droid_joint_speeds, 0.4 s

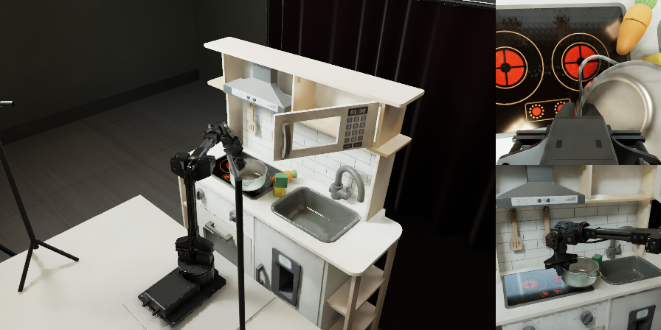R joints 31 4 4 -19 72 43, 319 130 133, 32 -16 -93, -16 -98 12, 8. Camera -537 -680 870, 63 57 -53, 66 -75 -1

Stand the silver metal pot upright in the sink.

[-0.21, -0.52, 0.14, 0.11, 0.23, -0.52, 1.00]
